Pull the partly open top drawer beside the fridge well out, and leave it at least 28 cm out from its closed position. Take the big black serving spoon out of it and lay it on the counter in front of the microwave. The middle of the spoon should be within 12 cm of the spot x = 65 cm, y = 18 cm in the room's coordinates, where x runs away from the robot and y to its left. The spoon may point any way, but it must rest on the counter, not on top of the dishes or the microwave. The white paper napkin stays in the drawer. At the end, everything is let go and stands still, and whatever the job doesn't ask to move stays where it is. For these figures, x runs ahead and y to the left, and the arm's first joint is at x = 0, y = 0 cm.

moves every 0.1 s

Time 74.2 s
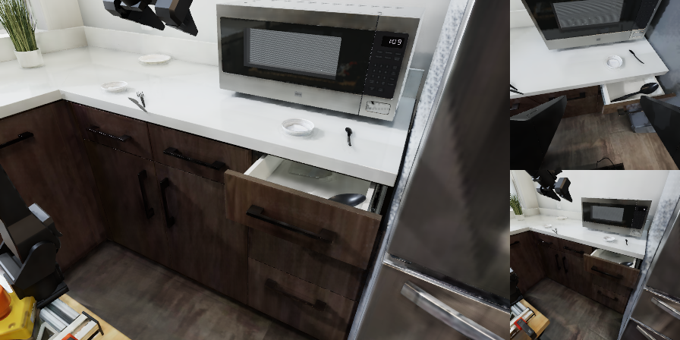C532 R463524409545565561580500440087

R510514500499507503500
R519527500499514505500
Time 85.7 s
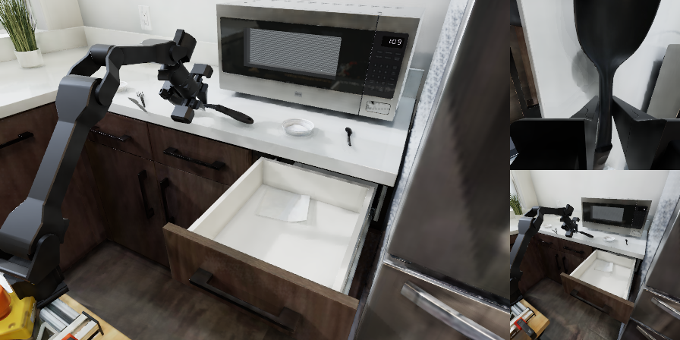C532 R461591483530578556529437572011

R500517502
R499509500
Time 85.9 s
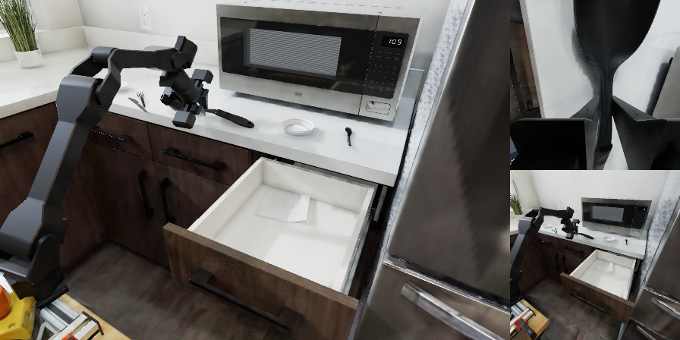C532 R461594483530578556529437572011

hold
hold
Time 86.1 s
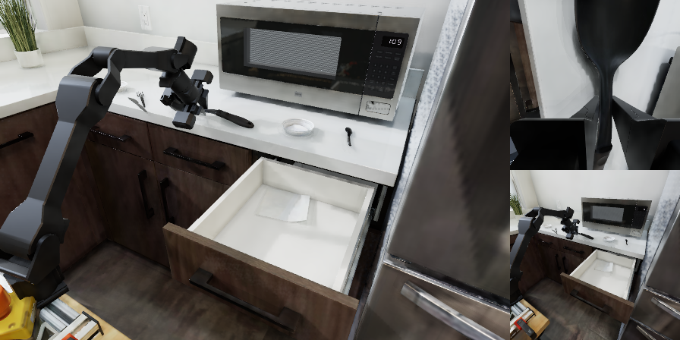C532 R461594483530577556529437572011

hold
R500500500500500500518
R500500500500500500518
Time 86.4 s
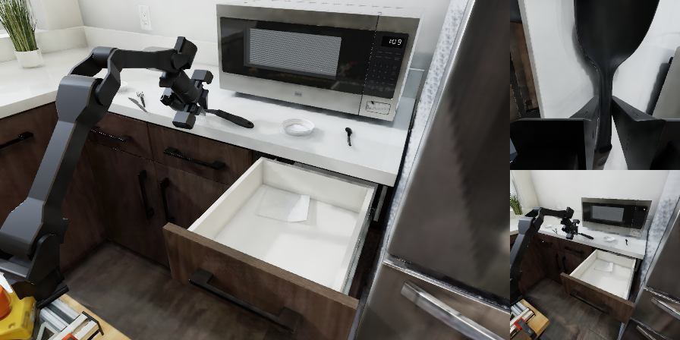C532 R461594483530577556529436572021

R500500500500500500517
hold
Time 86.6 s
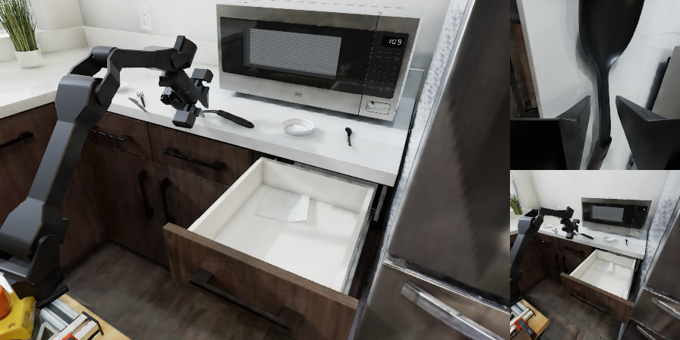C532 R461593483530577556529436572029

R501502499
hold
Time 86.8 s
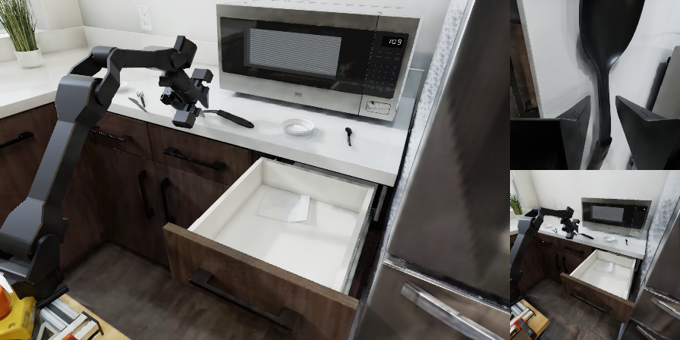C532 R461593483530577556529436572029

R496490491500500500514
R491477483500500500514
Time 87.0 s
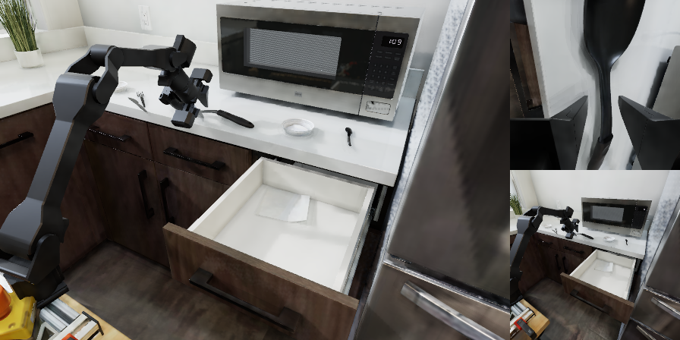C532 R460591481530577556529437572040

R488461476500500500518
R486450473500500500509
